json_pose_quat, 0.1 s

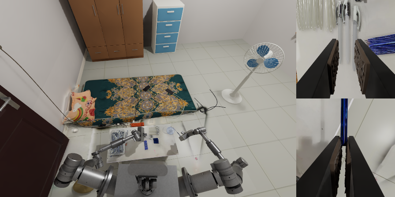R 460 -368 119, 19 24 -95, 58 -81 -9, 4. L 472 41 88, 24 -33 -91, -97 -3 -25, 17. Camera -87 4 1498, 62 1 -79, 3 -100 1
{"right": {"position": [0.460, -0.368, 0.119], "rotation": [0.086, -0.943, -0.294, -0.127], "gripper": 0.004}, "left": {"position": [0.472, 0.041, 0.088], "rotation": [0.032, 0.685, -0.697, 0.209], "gripper": 0.017}}

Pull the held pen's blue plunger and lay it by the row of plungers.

{"right": {"position": [0.460, -0.364, 0.119], "rotation": [0.087, -0.943, -0.295, -0.127], "gripper": 0.000}, "left": {"position": [0.463, 0.073, 0.120], "rotation": [0.033, 0.688, -0.695, 0.208], "gripper": 0.016}}
